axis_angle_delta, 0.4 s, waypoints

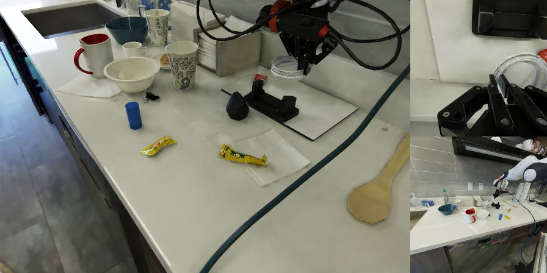R 729 -308 94, 25 -6 -97, 28 96 1, 10. Camera 69 -422 387, 67 40 -63, 51 -86 -1

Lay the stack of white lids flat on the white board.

position: 2.1 -0.9 -3.2; rotation: -0.22 0.11 0.97 1.6; gripper: 0.0
